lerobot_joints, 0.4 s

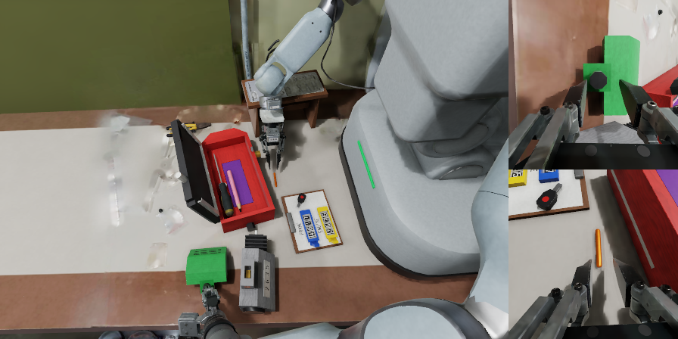R joints -57 47 -18 76 -2 7 -45, 274 -131 37, 1 64 -77, 100 0 1, 25. L joints 17 -47 63 -39 -102 32 37, 504 274 72, 26 -63 -73, 0 -76 65, 37. Camera 379 439 911, -3 -54 -84, -100 8 -1
{"right_j1.pos": -57.0, "right_j2.pos": 47.1, "right_j3.pos": -17.6, "right_j4.pos": 76.0, "right_j5.pos": -2.5, "right_j6.pos": 7.0, "right_j7.pos": -45.4, "right_grip.pos": 25, "left_j1.pos": 16.5, "left_j2.pos": -47.4, "left_j3.pos": 62.9, "left_j4.pos": -39.3, "left_j5.pos": -101.7, "left_j6.pos": 31.9, "left_j7.pos": 37.2, "left_grip.pos": 36}

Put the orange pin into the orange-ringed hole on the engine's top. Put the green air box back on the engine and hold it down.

{"right_j1.pos": -56.8, "right_j2.pos": 47.2, "right_j3.pos": -17.4, "right_j4.pos": 75.8, "right_j5.pos": -2.5, "right_j6.pos": 7.1, "right_j7.pos": -45.8, "right_grip.pos": 26, "left_j1.pos": 16.8, "left_j2.pos": -48.7, "left_j3.pos": 62.9, "left_j4.pos": -38.1, "left_j5.pos": -101.7, "left_j6.pos": 31.8, "left_j7.pos": 37.1, "left_grip.pos": 37}
